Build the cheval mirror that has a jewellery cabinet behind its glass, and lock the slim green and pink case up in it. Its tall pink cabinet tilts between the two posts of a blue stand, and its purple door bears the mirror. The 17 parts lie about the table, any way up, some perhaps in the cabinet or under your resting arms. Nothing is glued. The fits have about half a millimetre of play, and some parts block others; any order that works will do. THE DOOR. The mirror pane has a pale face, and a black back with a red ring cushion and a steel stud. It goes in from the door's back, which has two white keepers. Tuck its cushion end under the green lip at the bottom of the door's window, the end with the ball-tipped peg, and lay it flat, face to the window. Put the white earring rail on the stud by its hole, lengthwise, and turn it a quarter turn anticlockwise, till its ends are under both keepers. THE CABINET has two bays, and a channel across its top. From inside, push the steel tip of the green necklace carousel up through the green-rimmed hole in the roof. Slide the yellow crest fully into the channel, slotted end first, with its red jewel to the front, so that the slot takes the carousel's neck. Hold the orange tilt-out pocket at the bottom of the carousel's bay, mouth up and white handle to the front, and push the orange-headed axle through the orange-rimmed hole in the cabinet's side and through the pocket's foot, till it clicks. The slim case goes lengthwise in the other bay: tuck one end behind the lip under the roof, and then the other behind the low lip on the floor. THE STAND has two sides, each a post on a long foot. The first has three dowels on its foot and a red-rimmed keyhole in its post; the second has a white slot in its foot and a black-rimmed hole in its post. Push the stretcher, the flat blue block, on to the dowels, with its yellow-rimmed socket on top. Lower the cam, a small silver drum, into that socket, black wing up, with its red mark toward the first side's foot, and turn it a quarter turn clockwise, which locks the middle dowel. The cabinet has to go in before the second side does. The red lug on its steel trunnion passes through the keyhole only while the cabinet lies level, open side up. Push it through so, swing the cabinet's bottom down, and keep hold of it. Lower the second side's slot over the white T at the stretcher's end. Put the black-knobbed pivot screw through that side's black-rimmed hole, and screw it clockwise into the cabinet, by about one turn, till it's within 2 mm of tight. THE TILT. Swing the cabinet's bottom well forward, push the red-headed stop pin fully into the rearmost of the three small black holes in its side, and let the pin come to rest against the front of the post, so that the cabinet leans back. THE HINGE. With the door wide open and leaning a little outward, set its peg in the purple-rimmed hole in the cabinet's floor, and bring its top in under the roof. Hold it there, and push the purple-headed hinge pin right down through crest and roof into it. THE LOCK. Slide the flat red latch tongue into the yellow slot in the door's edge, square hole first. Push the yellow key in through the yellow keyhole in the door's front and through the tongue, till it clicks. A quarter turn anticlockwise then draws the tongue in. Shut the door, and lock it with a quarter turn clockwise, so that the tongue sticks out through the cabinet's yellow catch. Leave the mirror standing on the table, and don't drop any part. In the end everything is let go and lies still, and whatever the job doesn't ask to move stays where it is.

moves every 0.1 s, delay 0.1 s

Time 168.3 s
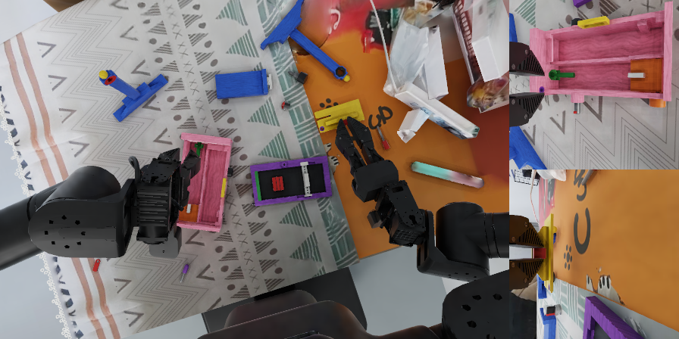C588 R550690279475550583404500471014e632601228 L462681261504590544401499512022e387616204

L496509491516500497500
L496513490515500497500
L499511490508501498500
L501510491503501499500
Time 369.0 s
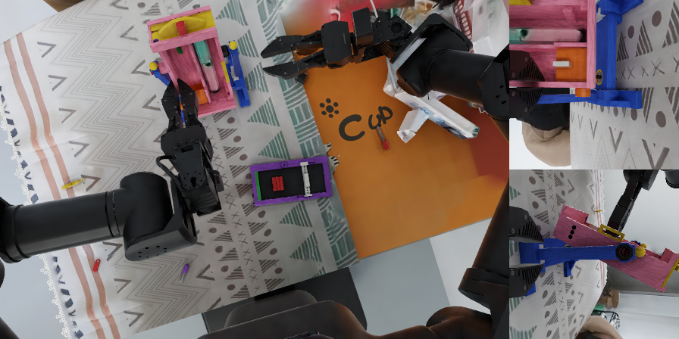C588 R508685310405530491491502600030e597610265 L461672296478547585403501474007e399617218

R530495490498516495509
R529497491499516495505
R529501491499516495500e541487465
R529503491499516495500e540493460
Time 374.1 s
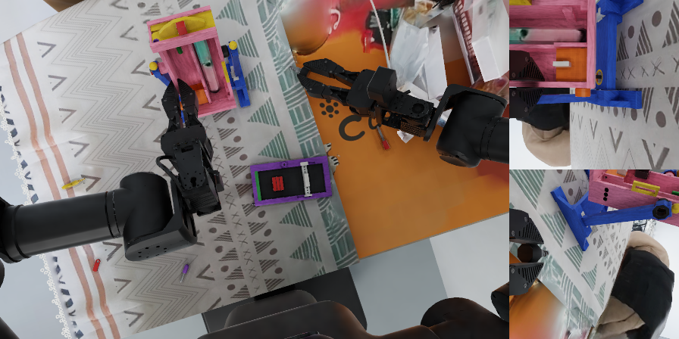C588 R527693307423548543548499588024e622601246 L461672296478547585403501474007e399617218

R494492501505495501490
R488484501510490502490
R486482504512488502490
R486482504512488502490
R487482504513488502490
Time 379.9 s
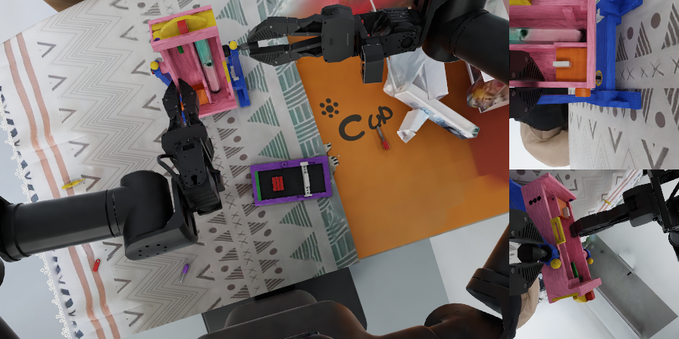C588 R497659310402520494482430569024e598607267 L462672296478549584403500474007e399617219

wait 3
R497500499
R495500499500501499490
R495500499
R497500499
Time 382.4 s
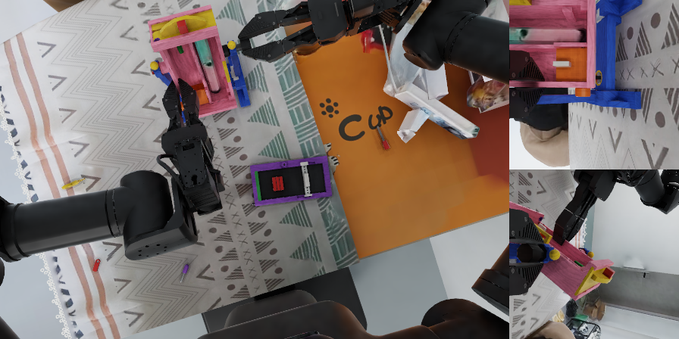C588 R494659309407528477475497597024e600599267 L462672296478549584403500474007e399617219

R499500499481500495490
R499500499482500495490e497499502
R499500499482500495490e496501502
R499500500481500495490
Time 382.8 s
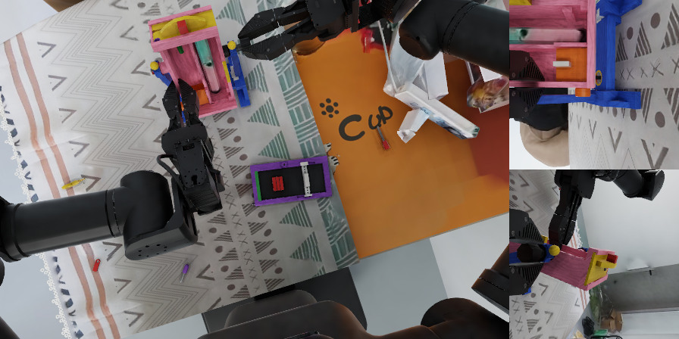C588 R494659309409527469476526594024e598597268 L462672296478549584403500475007e399617219

R499500500482500495490
R499500500482500495490
R499500500482500496490
R499500500482500496490
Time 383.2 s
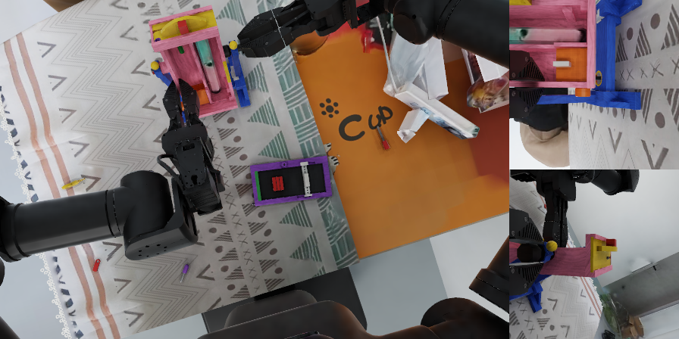C588 R494659309410524463479552583024e593596270 L462672296478549584403500475007e399617219

R499500500482500495490
R499500500482500495490
R499500500482500495490e483507506
R499500500482500495490e481509506
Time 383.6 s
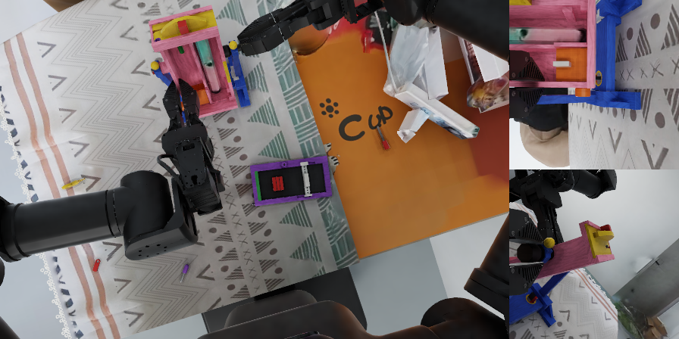C588 R494659309412520457484573566024e586597273 L462672296478549584403500475007e399617219

R499500500481500496490
R499500500481500496490
R499500500481500496490
R499500500482500496490
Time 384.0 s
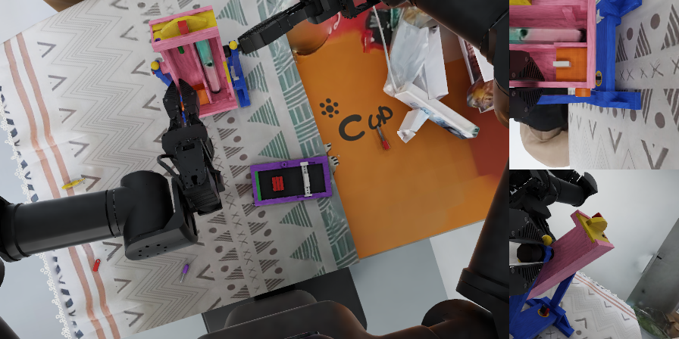C588 R494659309413513453490590543024e576601275 L462672296478549584403500475007e399617219

R499500500482500495490
R498500500481500495490
R498500500489500498490
R498501500
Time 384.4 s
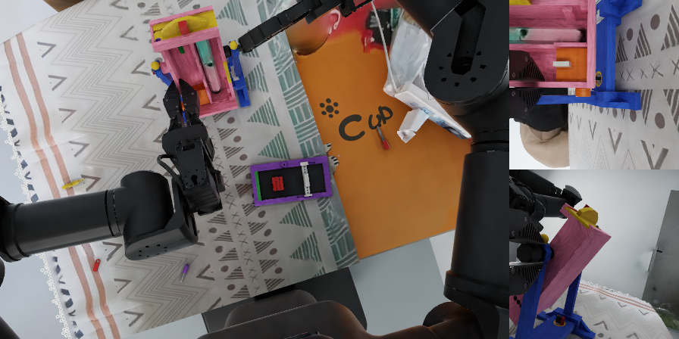C588 R494659310413507450496597522024e566605276 L462672296478549584403500474007e399617219

hold
hold
hold
R500499500500500500514
R500499500500500500510
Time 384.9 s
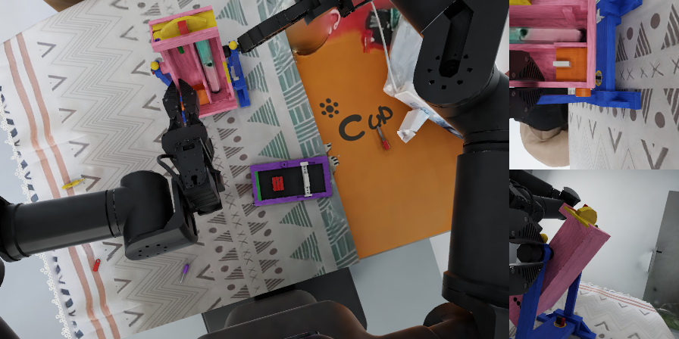C588 R494659309413507450495597522024e564606276 L462672296478549584403500474007e399617219

R500500500500500500508
hold
hold
hold
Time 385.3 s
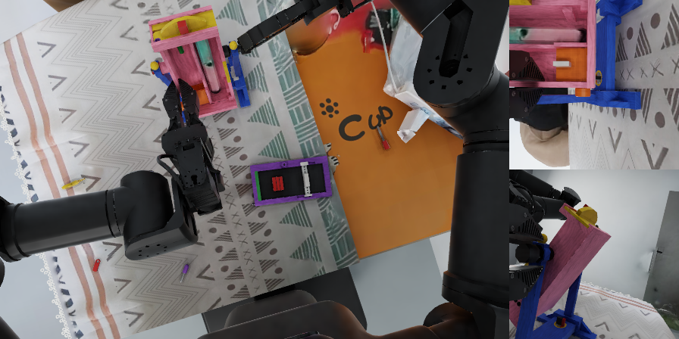C588 R494659309413507450495598522032e568605276 L462672296478549584403500474007e399617219

hold
R501500501500508502500
R501500501500515504500
R506496500499517505500
R504496499499517505500
R503496499521509510500
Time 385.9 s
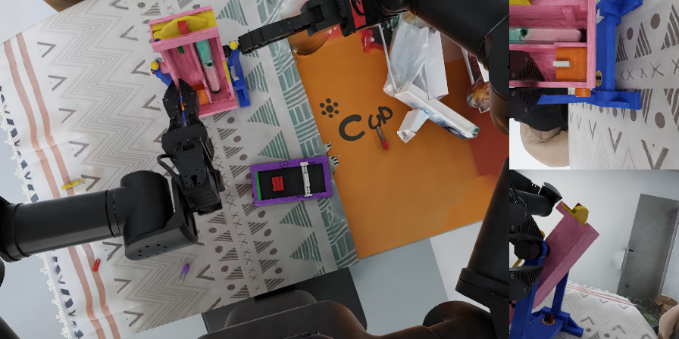C588 R493660310404503472496597523033e585604273 L462672296478549584403500475007e399617219

R502497498543502514500
R501498496550500514500e529520482
R502500496549499514500e520527483
R502499499549500514500
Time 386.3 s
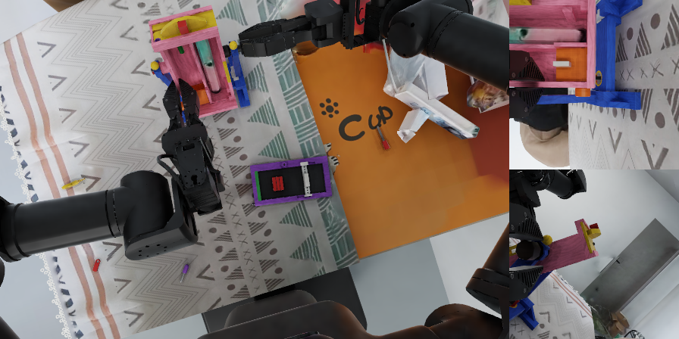C588 R494659310404502474480557580033e597609267 L462672296478549584403500475007e399617219

R501501499549500514500
R501502499549500513500
R499504499549500513500
R500503500528500508500e484526496
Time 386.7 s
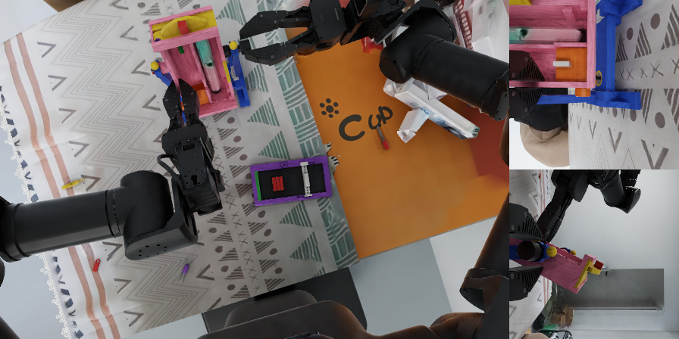C588 R494658310403501474475483595033e595619264 L462672296478549584403500475007e399617219

R500505501507501501500e497512496
R501499503
R501498502
R501499501500500500466
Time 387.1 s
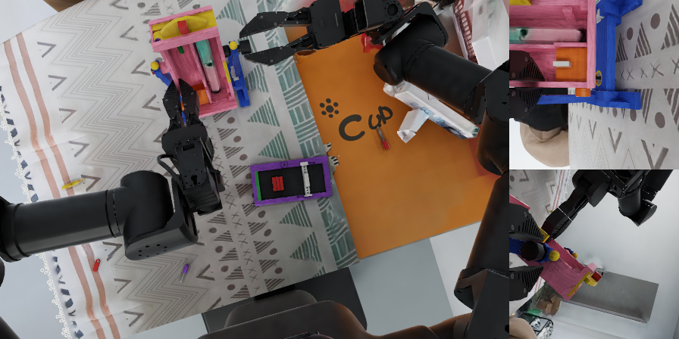C588 R494660309403502475475477594033e592624264 L462672296478549584403500475007e399617219

R501499501500500500466
R501499501500500500475
R500499501500500500475
R500499502500500500475
R500499501480501495490
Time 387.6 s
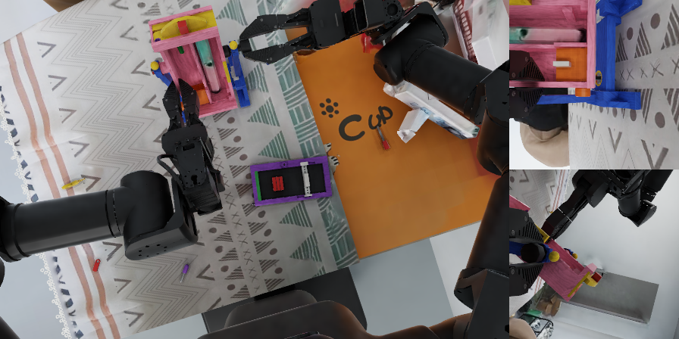C588 R494660309403502474475477594025e594622264 L462672296478549584403500475007e399617219

R500499501460501490490
R502499500454501488490
R501499501454501487490
R501498501454500487490
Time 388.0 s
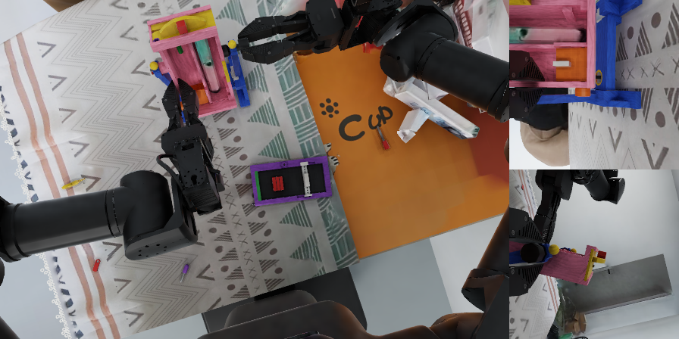C588 R493659309403501474477542588025e598615264 L462672296478549584403500474007e399617219

R501498502454501487490e500491503
R501499502455501487490e493497505
R500498503453501488490
R499499504454501488490
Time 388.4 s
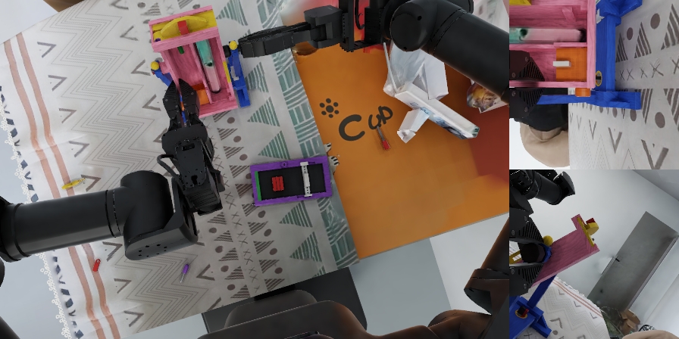C588 R494659309403500474490592538025e595611267 L462672296478549584403500475007e399617219

R499499504455501487490
R499499504455500487490
R499500504455500488490
R499501504475501493490e445513507
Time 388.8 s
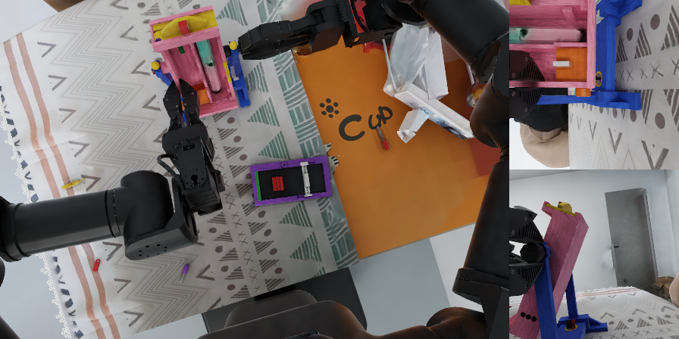C588 R494659308404499473506596473025e579612273 L462672296478549585403500475007e399617219

R497501505492502496490e479507501 L498500500
R500501504
R501501503
R502501503
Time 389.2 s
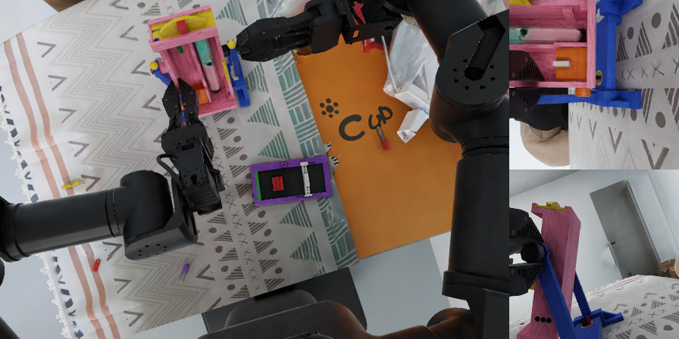C588 R493659309403500474509593465025e569615274 L461672296477549584403500474007e399617219

R502501503
R502501503
R502501503
R502501503
R502501503
R502501503
R502501503
R501501503
R501501503501500500514
R501501503501500500509
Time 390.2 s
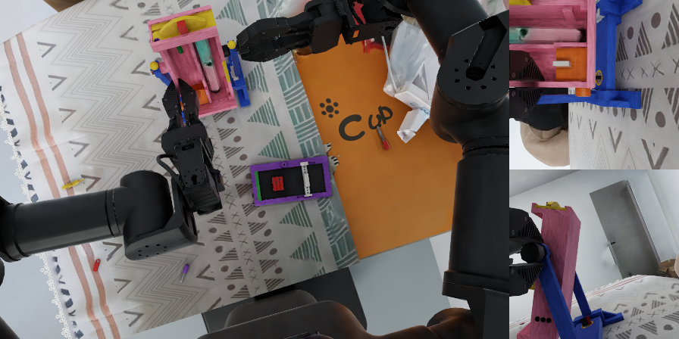C588 R493659309403499474509593465026e569615274 L462672296478549584403500475007e399617219

R501501503502500499507
Re505499500
hold
hold
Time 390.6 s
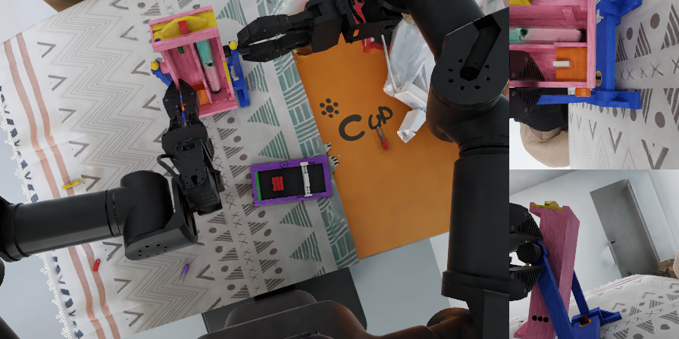C588 R493660309403500474510594466033e570614274 L462672296478549584403500475007e399617219

hold
R500499501507501502500
R500499500514501503500
R503496500516501505500
R500495498516500506500
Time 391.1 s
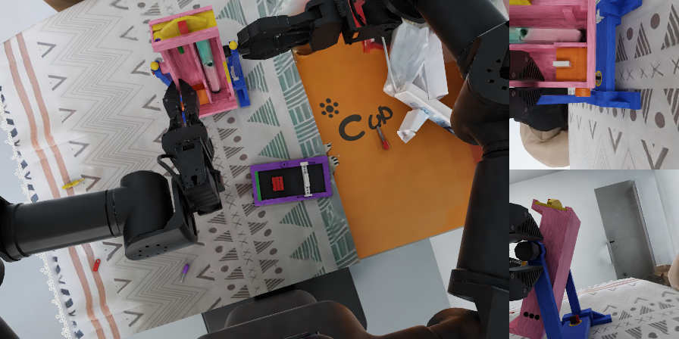C588 R493660310403502476506598482033e581613272 L462672296478549584403500475007e399617219

R499497497531499509500
R501499498546499512500
R501495496550498514500
R500497494549498513500
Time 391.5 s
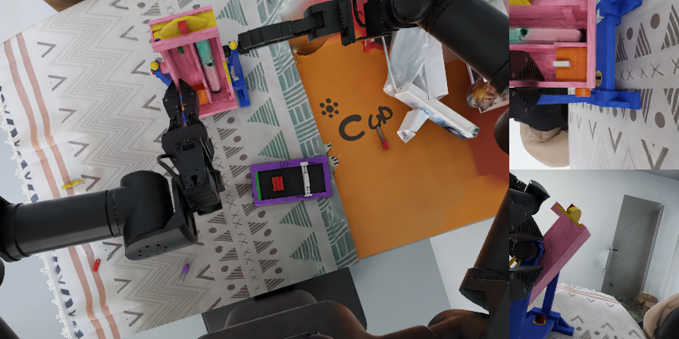C588 R493659311403502475491591541033e595613267 L462672296478549584403500475007e399617219

R500499494549499513500
R501501495549499513500e513524483
R501502495549498513500e503529486
R501502497549499514500
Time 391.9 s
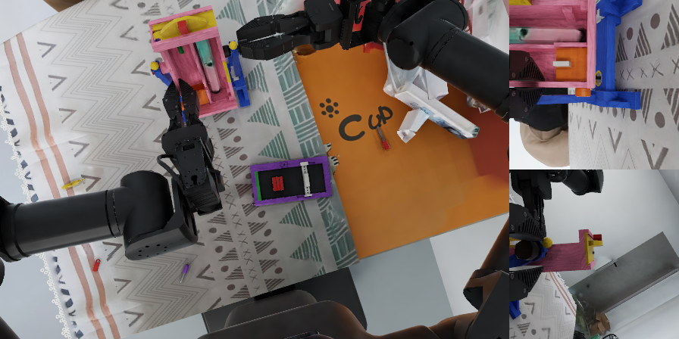C588 R493658310403503475477535591033e600619261 L462672296478549584403500475007e399617219

R500503498549499513500
R500505498549500512500
R500504500550500513500
R499505500549499513500e440538501
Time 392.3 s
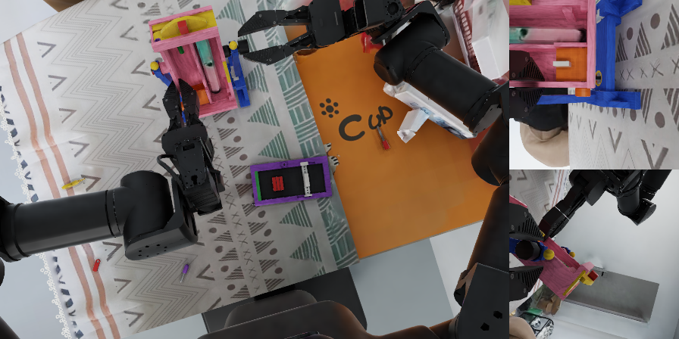C588 R494658309403502475477458588033e591630260 L462672296478549584403500475007e399617219

R498505502528500507500e459525499
R497502505506503503500
R501500502
hold
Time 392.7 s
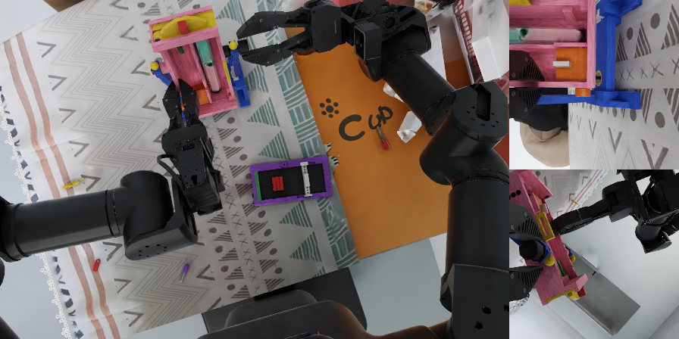C588 R493659309403502476480437575033e580637260 L462672296478549584403500475007e399617219

R501501500500500500466
R500501500500500500466
R500500501499500500476
R500500500499500500476
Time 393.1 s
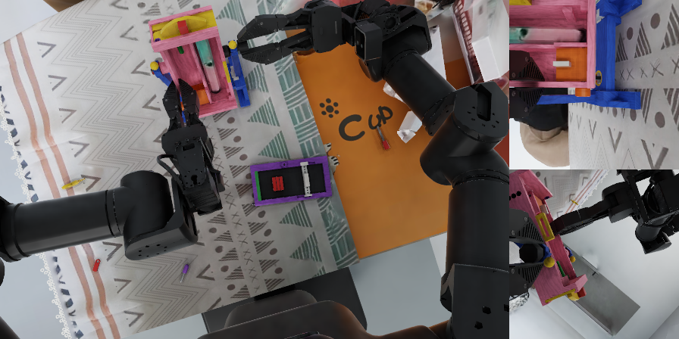C588 R493659309403502476480437575024e581637260 L462672296478549584403500474007e399617219

R500500500500500500476
R500500500480501495490
R499500500460501490490
R502501498453500488490 L502501499
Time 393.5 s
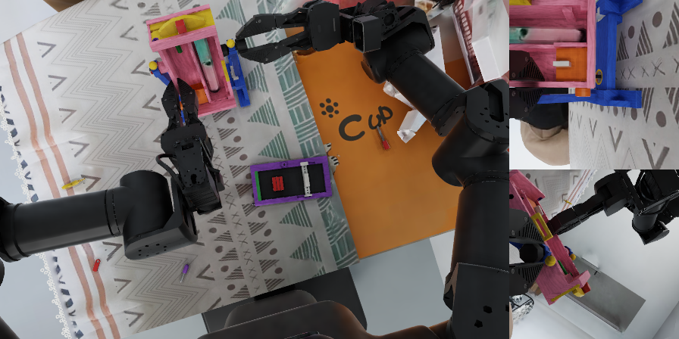C588 R492659310403501476477462590024e588633259 L461672296477549584403500474007e399617219

R501501498453500488490
R501500499454500487490
R501500499454500487490e517484498
R500499500454501488490e508489500
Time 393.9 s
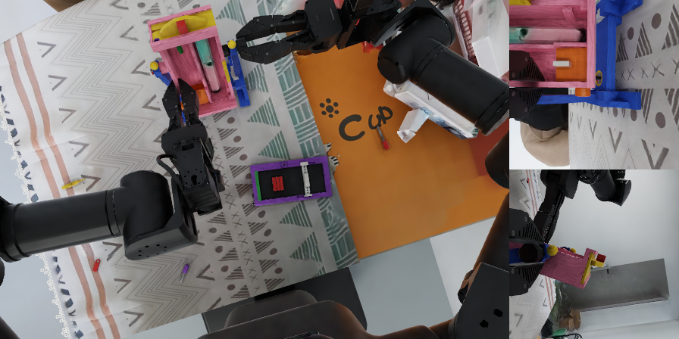C588 R493659309403502475477533591024e600624259 L462672296478549584403500474007e399617219

R500499500453501488490
R500499501454500488490
R499499501455500488490
R498499502455501488490
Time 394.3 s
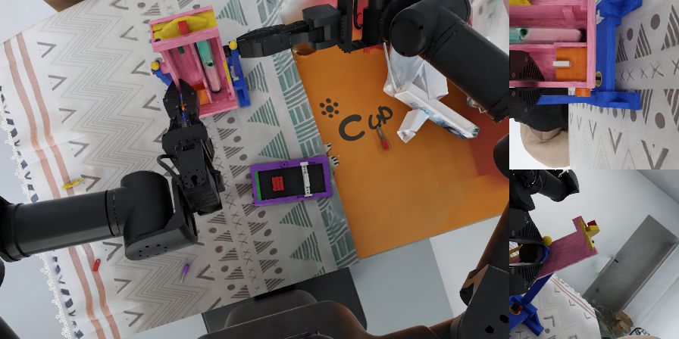C588 R493659309403501475489588547024e597620262 L462672296478549585403500475007e399617219

R498498502454501488490
R499499502454500488490e455502519
R499499503454500488490e437502521
R498498503474501494490
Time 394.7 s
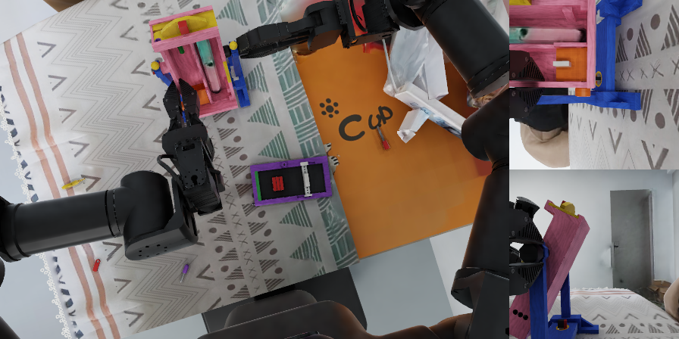C588 R493659308403501474506598481024e585619269 L462672296478549585403500475007e399617219

R498499503493501498490
R500499502
R500499502
R500499502
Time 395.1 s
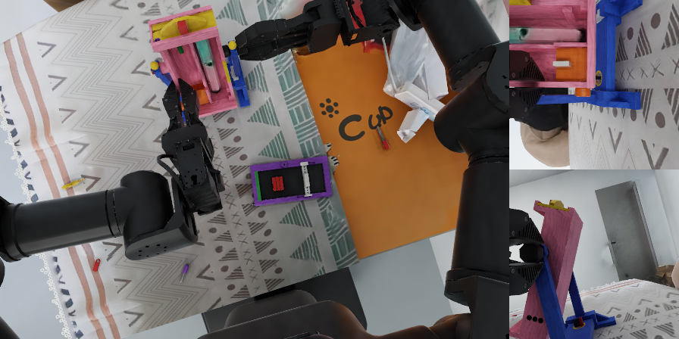C588 R492659309403501474508596474024e577619271 L462672296478549584403500474007e399617219

R500499502
R500499502
R500499502
R500499502
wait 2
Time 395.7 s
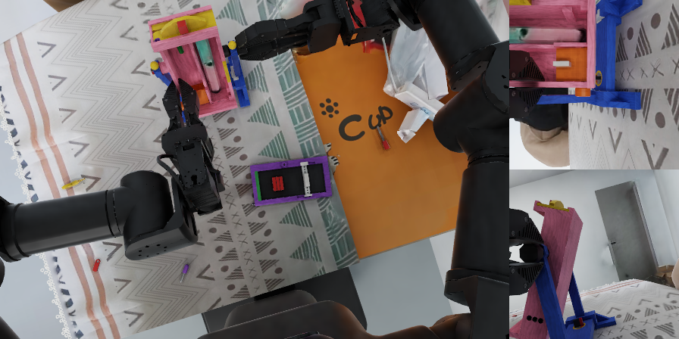C588 R492659309403501474508596474024e577619271 L462672296478549584403500474007e399617219

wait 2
R500500501500501500514
R500500501500501500510
R501500500500500500508
R500501496
R499502496
